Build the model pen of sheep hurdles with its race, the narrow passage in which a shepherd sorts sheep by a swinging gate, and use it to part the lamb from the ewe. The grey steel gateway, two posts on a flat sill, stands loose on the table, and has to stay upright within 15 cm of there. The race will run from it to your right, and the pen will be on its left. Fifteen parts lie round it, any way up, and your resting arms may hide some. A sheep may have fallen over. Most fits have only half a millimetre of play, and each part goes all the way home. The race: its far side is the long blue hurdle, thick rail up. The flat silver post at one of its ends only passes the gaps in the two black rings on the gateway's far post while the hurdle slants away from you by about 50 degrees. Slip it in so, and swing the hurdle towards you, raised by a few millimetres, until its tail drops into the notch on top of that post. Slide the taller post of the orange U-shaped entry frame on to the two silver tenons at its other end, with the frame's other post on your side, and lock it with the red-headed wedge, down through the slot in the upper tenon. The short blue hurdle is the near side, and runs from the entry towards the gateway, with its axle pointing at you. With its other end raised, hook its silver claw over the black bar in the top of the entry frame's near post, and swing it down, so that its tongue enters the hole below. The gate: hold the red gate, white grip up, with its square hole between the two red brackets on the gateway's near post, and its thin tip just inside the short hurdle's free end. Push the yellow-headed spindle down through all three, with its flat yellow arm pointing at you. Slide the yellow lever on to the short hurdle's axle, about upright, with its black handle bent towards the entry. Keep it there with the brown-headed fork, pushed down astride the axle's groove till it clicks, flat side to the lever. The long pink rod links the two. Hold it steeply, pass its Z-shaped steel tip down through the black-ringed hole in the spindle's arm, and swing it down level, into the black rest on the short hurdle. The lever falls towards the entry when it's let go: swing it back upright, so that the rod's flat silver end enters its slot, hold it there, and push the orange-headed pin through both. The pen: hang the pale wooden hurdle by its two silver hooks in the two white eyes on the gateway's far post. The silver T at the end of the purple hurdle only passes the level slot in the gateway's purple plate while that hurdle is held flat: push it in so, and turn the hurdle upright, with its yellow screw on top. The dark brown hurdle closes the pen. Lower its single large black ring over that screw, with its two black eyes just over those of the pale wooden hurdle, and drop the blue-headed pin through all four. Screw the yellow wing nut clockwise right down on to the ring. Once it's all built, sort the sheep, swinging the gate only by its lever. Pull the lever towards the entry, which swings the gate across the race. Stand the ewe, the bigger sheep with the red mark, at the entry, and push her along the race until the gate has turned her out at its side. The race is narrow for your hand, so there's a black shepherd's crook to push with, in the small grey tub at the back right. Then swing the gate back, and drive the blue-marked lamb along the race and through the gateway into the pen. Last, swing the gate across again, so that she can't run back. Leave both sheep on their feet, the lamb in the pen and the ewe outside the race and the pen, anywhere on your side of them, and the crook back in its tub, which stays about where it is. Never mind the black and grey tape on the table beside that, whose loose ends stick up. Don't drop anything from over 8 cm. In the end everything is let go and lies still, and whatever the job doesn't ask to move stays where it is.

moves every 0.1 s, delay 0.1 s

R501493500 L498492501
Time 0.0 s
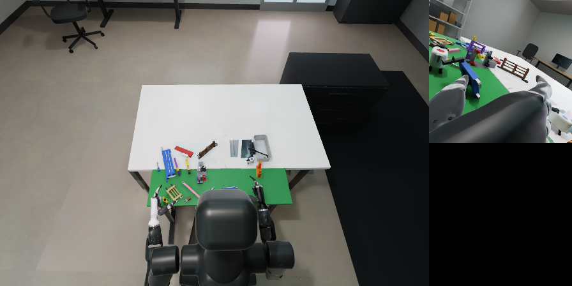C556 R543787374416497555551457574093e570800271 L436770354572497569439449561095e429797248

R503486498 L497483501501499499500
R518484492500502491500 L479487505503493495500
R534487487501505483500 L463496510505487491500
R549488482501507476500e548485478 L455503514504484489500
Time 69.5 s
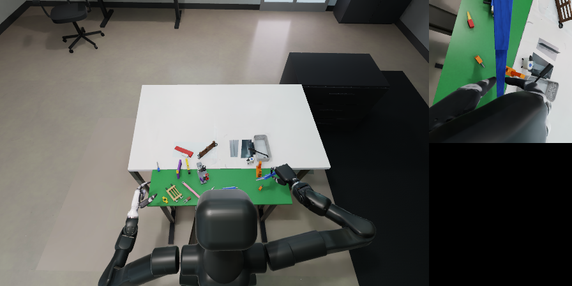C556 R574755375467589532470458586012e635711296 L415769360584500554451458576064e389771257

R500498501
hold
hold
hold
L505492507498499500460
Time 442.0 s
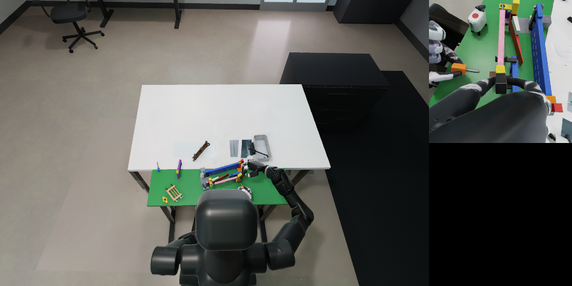C556 R539781390439577483468495595014e606764325 L539791371500543591580445526013e464799298

R496498499502499496492e493504503
R497498501
R498499500
hold
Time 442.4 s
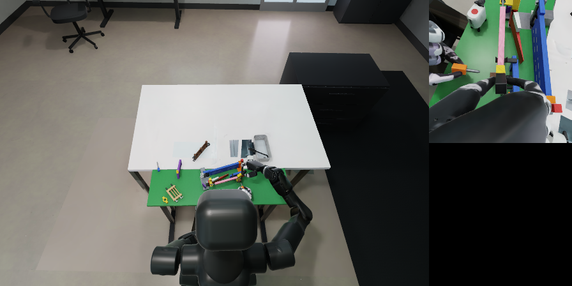C556 R539781389443581485468495595014e605765326 L539791371500543591580445526013e464799298

hold
R499499500500498499492
R499499499500497497492
R499500499500498498492
R500500499
hold
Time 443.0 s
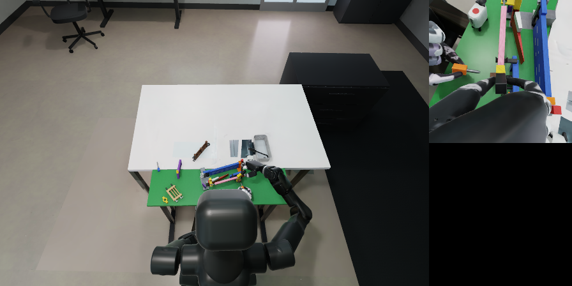C556 R539781389445582484466496594014e604764327 L539791371500543591580445526013e464799298

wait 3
R498500500
R497500499500499499492
R498500499
hold
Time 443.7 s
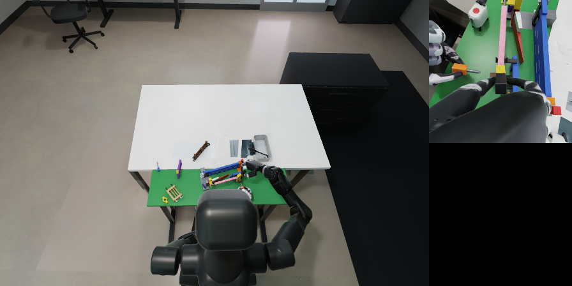C556 R538781389445582484466496594014e604764327 L539791371500543591580445526013e464799298

hold
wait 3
R499501499500500499492
R498500499500500498492
hold
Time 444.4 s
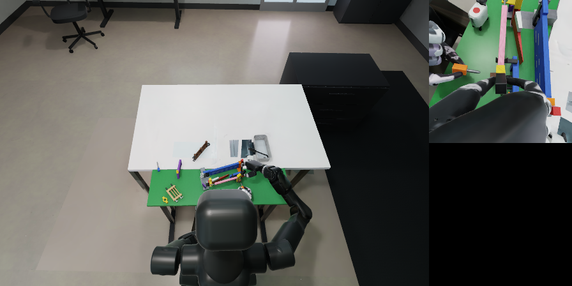C556 R538781389446583484465496594014e604764327 L539791371500543591580445526013e464799298

hold
hold
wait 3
L500501502502498505493
L500502503503497509493
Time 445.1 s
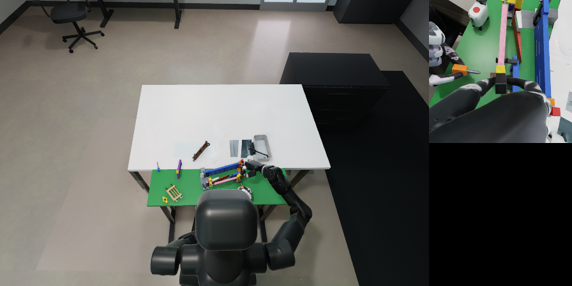C556 R538781389447583484465496594013e604763328 L539791371500543591580445526013e464799298

L501502504504497510493
L501500504504498510493
L501500504504498511493
L501499505505497511493
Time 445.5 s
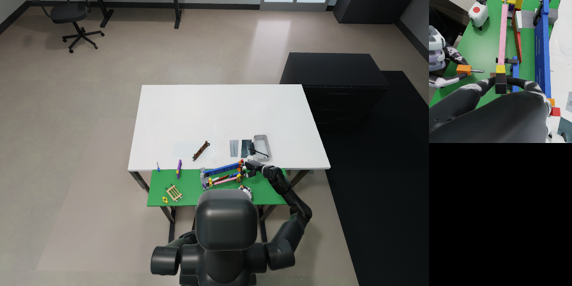C556 R538781389447583484465496594013e604763328 L538792372490537592585456527013e465798300

L501499506504498509493
L501499506503498507493
L499498507502499504493e496494517
L499498506e494493518
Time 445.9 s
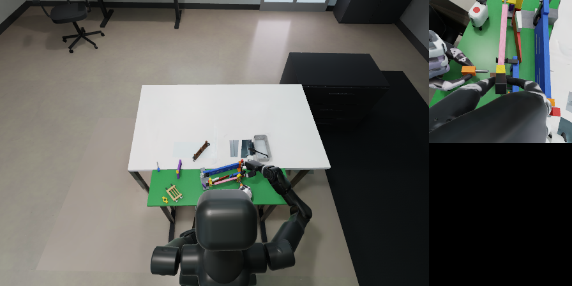C556 R538781389447583484465496594013e604763328 L538792375483532593589464529013e466797303

L498496508
L497498507
L498500504
hold
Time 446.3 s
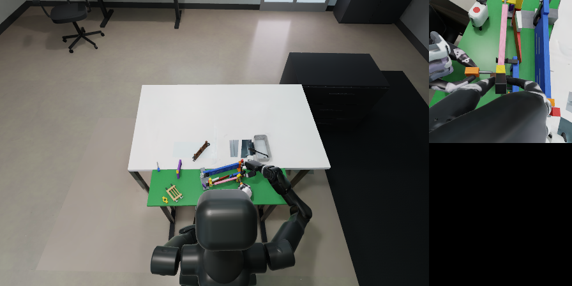C556 R538781389447583484465496594013e604763328 L538791376483531594590465528013e464795307

hold
hold
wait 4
L500500500502501499493
L500500501503502499493
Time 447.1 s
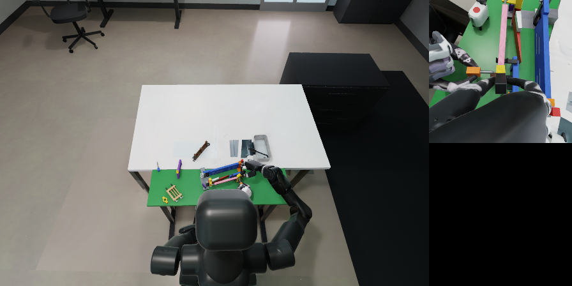C556 R538781389447583484465496594014e604763328 L537791377483531594589465528013e464795307

hold
hold
hold
hold
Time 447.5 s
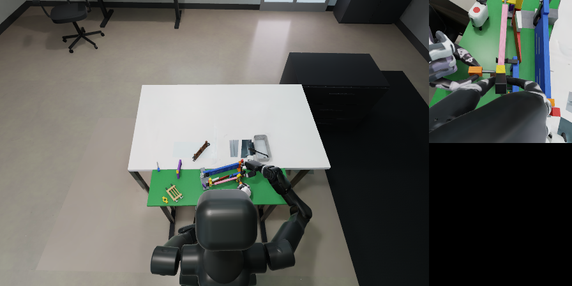C556 R538781389447583484465496594014e604763328 L537791377484529594590464526013e463795308

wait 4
L499500501
L498499501500499500493
L497500502
L498500502499499500493
L498501503
L498501503
L498501504
L497501504
L497501504
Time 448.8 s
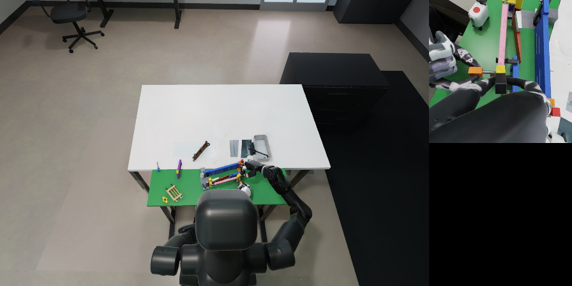C556 R538781389447583484465496594014e604763328 L537791378484529594590464526013e463795308

L498501504
L498501504
L498500504
L498500503
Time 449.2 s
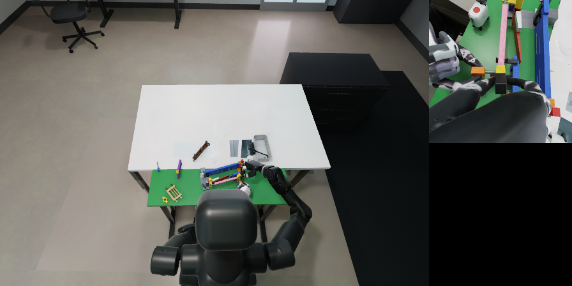C556 R538781389447583484465496594014e604763328 L536791379484529594590464526013e463795308

L498500502
L499500502
L499500502
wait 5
L499500501
L499499502
L499500502
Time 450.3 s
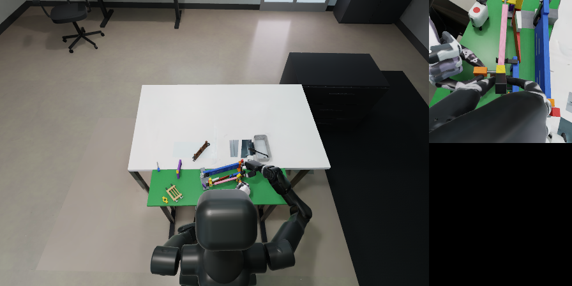C556 R538781389447583484465496594014e604763328 L536791380484530594590464527013e463795309

L499500502
L499500503
L499499503
L499499503
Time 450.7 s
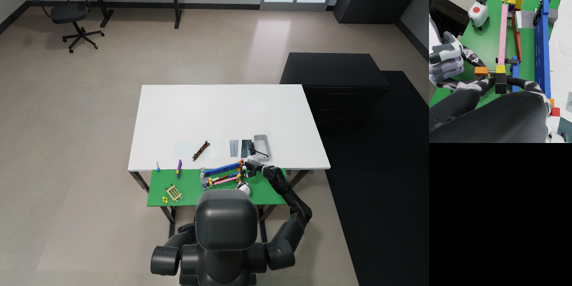C556 R538781389447583484465496594014e604763328 L536791380484530594589464527013e463795309

L498499504
L498499504
L498500504
L498500504
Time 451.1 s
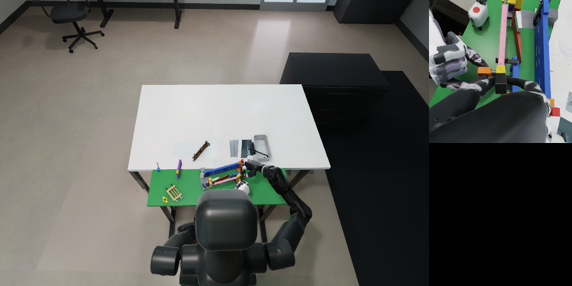C556 R538781389447583484465496594014e604763328 L535791382484530594590465527013e462794310

L499500503
L499499503
L499499503
L498499503
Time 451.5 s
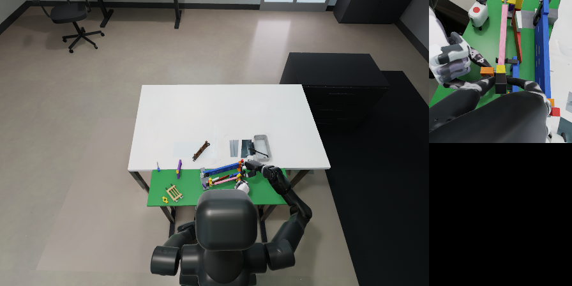C556 R538781389447583484465496594014e604763328 L535791383484530594590465527013e462794311

L498499504
L498499504
L498499504
L499499502
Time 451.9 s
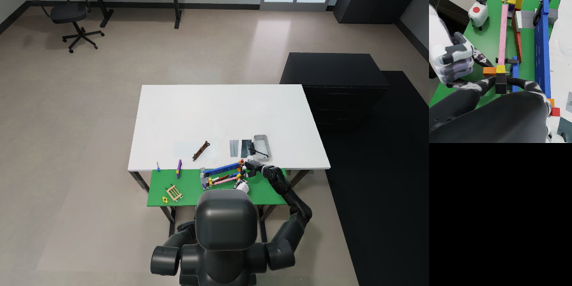C556 R538781389447583484465496594014e604763328 L534791384484530594590465527013e462794311

L499499501
L499499501
L499499501
hold
hold
hold
L500499499
L501498498
L502499498
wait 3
L501500499501500501519
L500501499500500501519
L500500499500500500511
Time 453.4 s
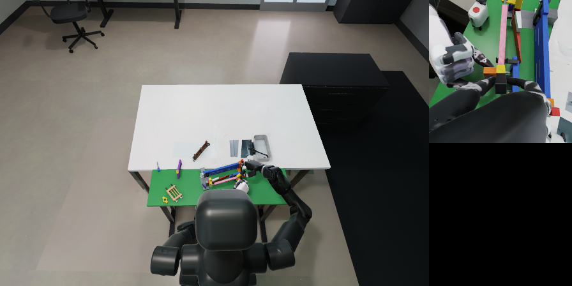C556 R538781389447583484465496594013e604763328 L534791384484529594590465527016e462794311

L501501499
L501502499
L501502499
hold
L500496493
L499490487500501501500
L499487484
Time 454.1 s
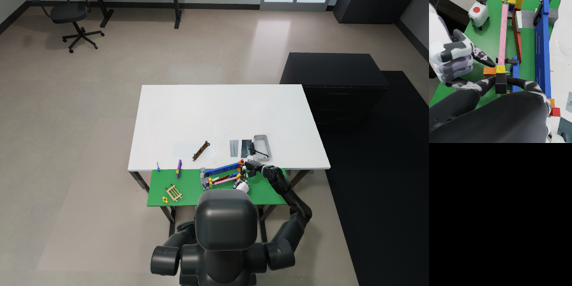C556 R538781389447583484465496594013e604763328 L534789383483529594589464527020e462794311

L498488484
L498494490
L499499495
L498502499
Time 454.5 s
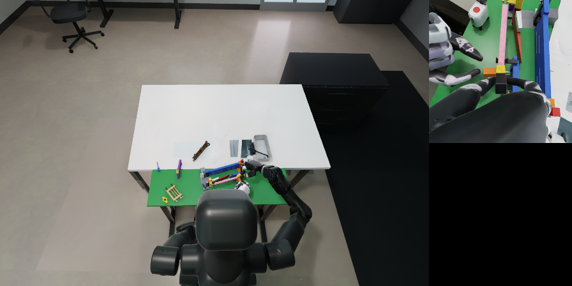C556 R538781389447583484465496594013e604763328 L534785378485529595590464526020e461794310

L498503500
L499503500
L499503500
L500501499
L500501500
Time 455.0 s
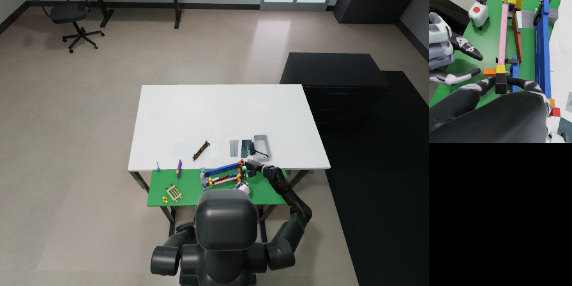C556 R538781389447583484465496594013e604763328 L534785378484529595590464526020e460794310

hold
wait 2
R501500500500500500520
R501500500500500500520
R500500500500500500513
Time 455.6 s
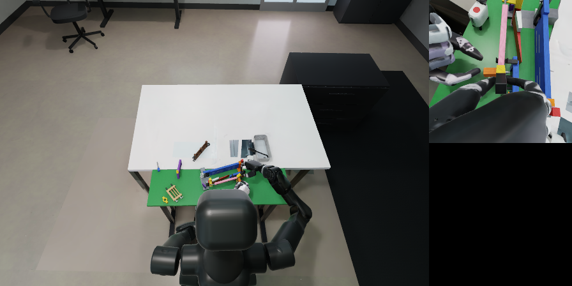C556 R538781389447583484465496594014e604763328 L534785378484529595590464526020e460795310

hold
hold
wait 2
R503492501
R506484502
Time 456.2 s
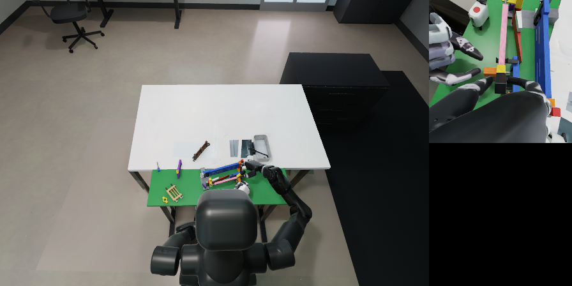C556 R538781389447583483465496594022e604763328 L534785378484529595590464526020e460795310

R507479502
R508475505
R505484503
R502492503
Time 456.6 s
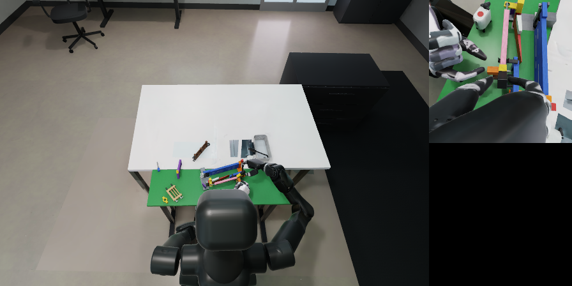C556 R540775389447583482465497593022e606760329 L534785378484529595590464526020e460795310

R500497501
R500498500
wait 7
R509499495502502500500 L492495501497499496500
R518499490503504499500 L484491503493498491500
R533500481506507498500 L474488506489497486500
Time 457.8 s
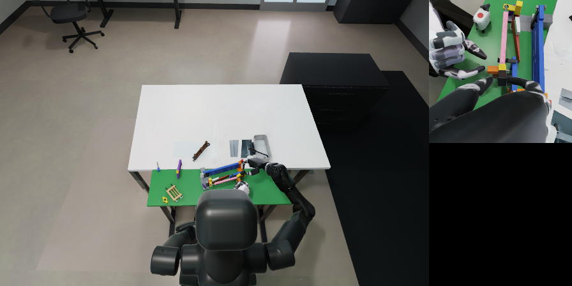C556 R542772388447584485465495594022e607759327 L533784378485531594589462527020e459795310

R543501475508509498500 L468487508488496484500
R550502468509510499500 L461487508486495481500
R557503465509511498500 L458489508485495479500
R560503463509511497500 L455491509484495478500
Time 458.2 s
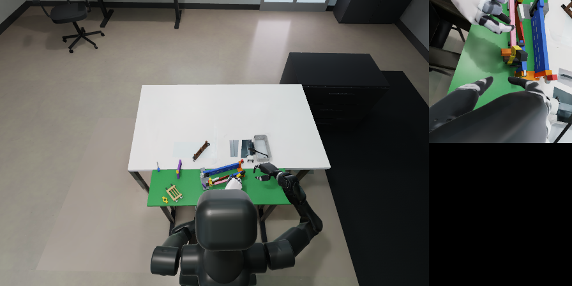C556 R554769381447585500474484595022e614764315 L524780380490548587578450537020e455796309

R560504461509511496500 L455493509484494478500e489506486
R559505461508511496500e512508424 L454493510484494479500e492506486
R558506460507511496500e502509425 L456496508484495478500
R548507467506510498500 L457495508484495478500
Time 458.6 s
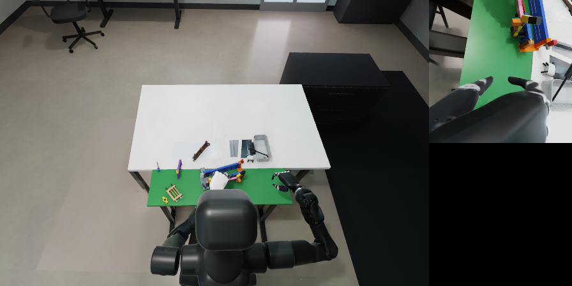C556 R579766368452584524488467594022e623765286 L506777384506570571556438556020e450797305

R539508472505509499500 L455497508484494479500
R528507478503507500500 L455495509485494479500
R523506482502505500500 L455496510485494479500e495500499
R513505489 L454498511485494480500e498499501
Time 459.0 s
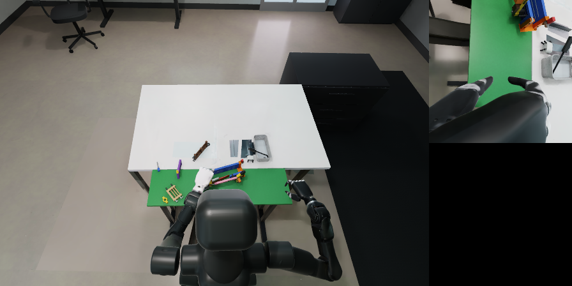C556 R593766359456582536497459591022e623767269 L490776386526580555533440573020e445797304

R506504495 L456500510484494479500
R501503498 L458501509484495478500
Re496506501 L456501510484494479500
Re496506501 L454500511484494479500e493494511
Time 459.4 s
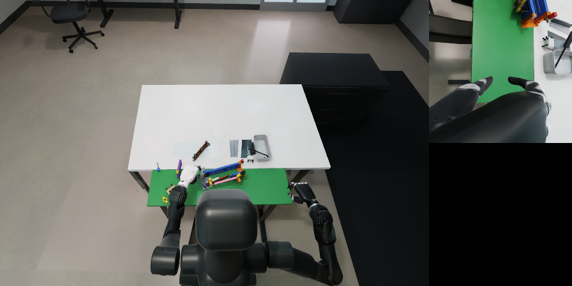C556 R595767357457582536498459591022e622767265 L474776389548579538511451587020e443797305

L456501510485495479500e494493512
L458501511485494478500
L458503510484495478500
L456504510484495479500
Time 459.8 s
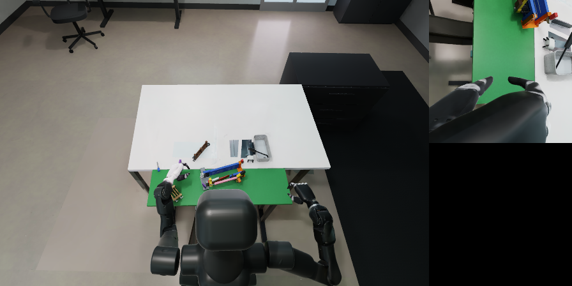C556 R595767357456582536498459591022e621768265 L459778392569568525493472596020e439794309

L455505510484495479500
L458507510485495479500
L459508510486495480500
L467509507488496484500
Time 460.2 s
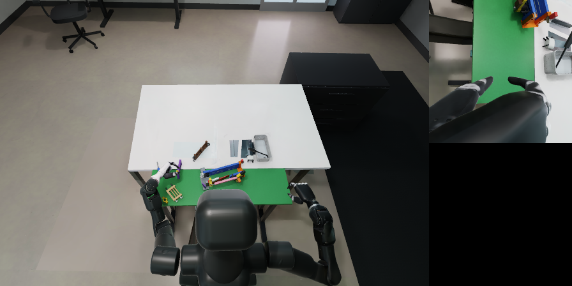C556 R595767357456582536498459591022e621769265 L443782395585549516483497598020e431790313

L472509506491497487500e477490502
Re497505503 L488509504495499492500e485496497
Re496506503 L497514502497498499500
L504508500
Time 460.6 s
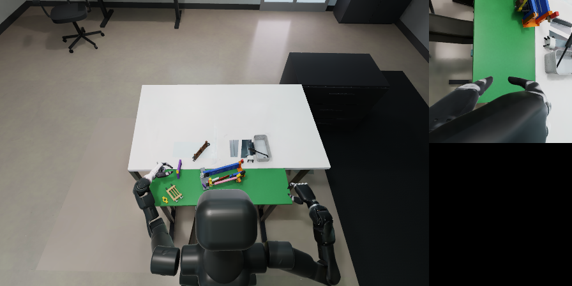C556 R595768357456582536498459591022e621769265 L435786397591538515480511597020e425787314

L504504499
hold
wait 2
L502502500
L505504500
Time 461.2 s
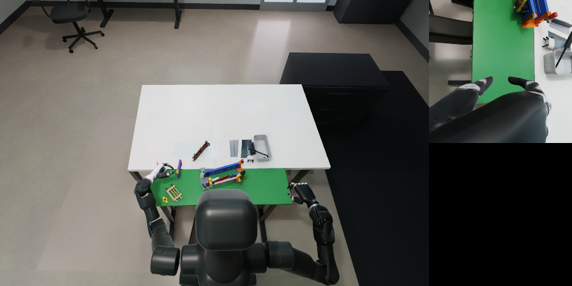C556 R595767357456582536498459591022e620770266 L436788397591538515479511597020e426788313

L506505500
L507506500
L506506500
L506506500
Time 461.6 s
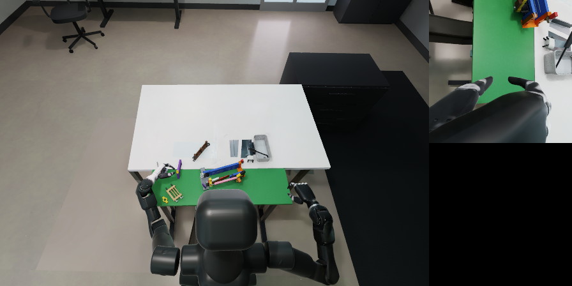C556 R595767357456582536498459591022e620770266 L437789397592537515479512597020e427789313

L506505500500501499500e498502496
L506506500e498502496
L505506499
L503506499
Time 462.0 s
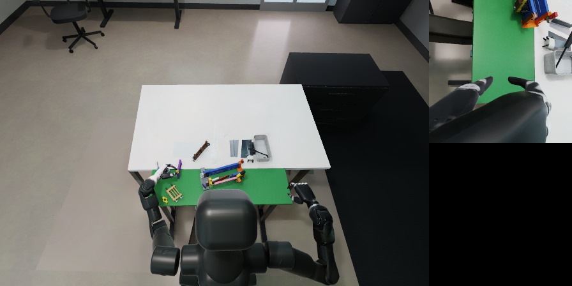C556 R595767357456582536498459591022e620770266 L440791397592537515480511597020e428790312

L505505500
L506505500
L505503500500501500476
L502502500500500500476
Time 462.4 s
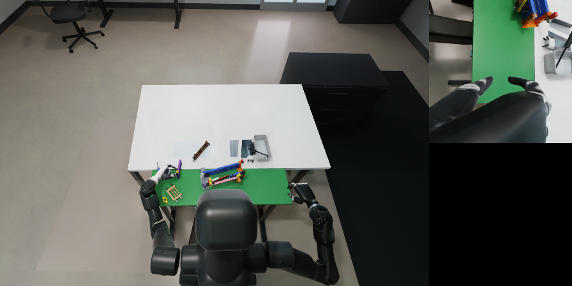C556 R595767357456582536498459591022e620770266 L441793397592537515480511597017e429790311

L500501500500500500492
L500501500500500500492
L500501500500500500492
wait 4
L500491500
L500482500
L503480493504503506492
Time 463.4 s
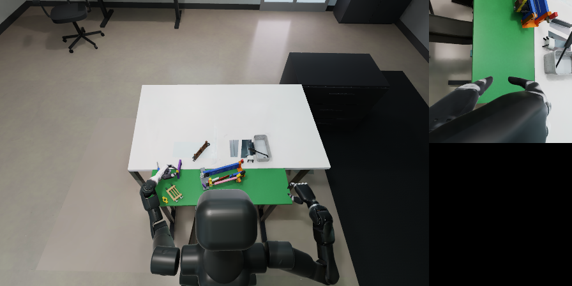C556 R595767357456582536498459591022e620770266 L441792397592536515480512597013e429790311

L506481487508507512492
L509488479511510518492
L509495474512511522492
L510500471512512523492
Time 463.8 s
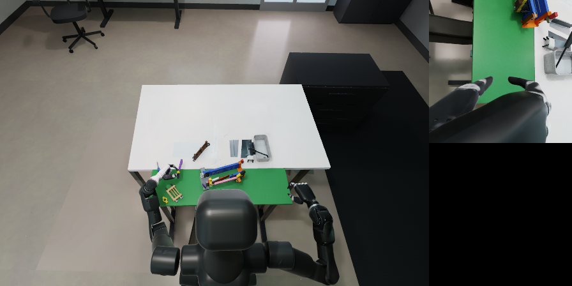C556 R595767357456582536498459591022e620770266 L445786392585551511488499599013e426791309

L511502470512512523492e478503475
L511503470512512523492e476501473
L509504469513512524492
L508505470513511524492
